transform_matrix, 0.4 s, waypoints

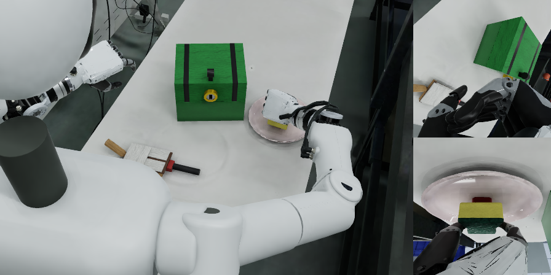R 605 -300 35, 69 -15 -71, 22 97 0, 39, tips 9 99 191, 8 166 201, -6 116 148, -24 121 145, -43 126 152. L 479 92 216, 43 -43 -79, 50 -62 61, 41, tips 36 98 188, 39 169 198, 43 120 148, 60 122 142, 74 130 132. Camera -249 -266 938, 62 13 -77, 21 -98 0
right matrix: -0.693 0.223 0.686 0.605 0.161 0.975 -0.154 -0.300 -0.703 0.004 -0.712 0.035; gripper: 0.039; thumb: 0.009 0.099 0.191; index: 0.008 0.166 0.201; middle: -0.006 0.116 0.148; ring: -0.024 0.121 0.145; little: -0.043 0.126 0.152
left matrix: 0.754 0.495 0.432 0.479 0.655 -0.622 -0.430 0.092 0.056 0.606 -0.793 0.216; gripper: 0.041; thumb: 0.036 0.098 0.188; index: 0.039 0.169 0.198; middle: 0.043 0.120 0.148; ring: 0.060 0.122 0.142; little: 0.074 0.130 0.132

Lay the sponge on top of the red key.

right matrix: -0.692 0.223 0.687 0.606 0.162 0.975 -0.154 -0.299 -0.704 0.005 -0.710 0.029; gripper: 0.036
left matrix: 0.754 0.496 0.432 0.479 0.655 -0.621 -0.430 0.092 0.055 0.607 -0.793 0.216; gripper: 0.046; thumb: 0.036 0.099 0.188
